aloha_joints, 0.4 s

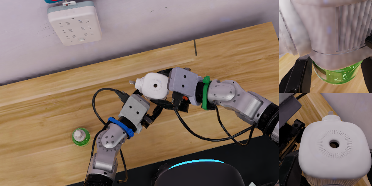R joints -53 -49 68 7 50 3 23, 303 15 164, 25 85 -46, 96 -26 5, 59. L joints -11 7 -16 18 -3 -6 -27, 303 17 108, 71 -66 -23, -68 -74 1, 46. Camera 70 68 1067, 24 -1 -97, -6 -100 0
[-0.188, 0.122, -0.284, 0.316, -0.050, -0.111, -0.479, 0.58, -0.924, -0.847, 1.194, 0.124, 0.878, 0.047, 0.410, 0.74]

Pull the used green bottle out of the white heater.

[-0.221, 0.106, -0.277, 0.549, -0.029, -0.237, -0.446, 0.38, -0.814, -1.040, 1.138, -0.092, 0.962, 0.034, 0.243, 0.50]
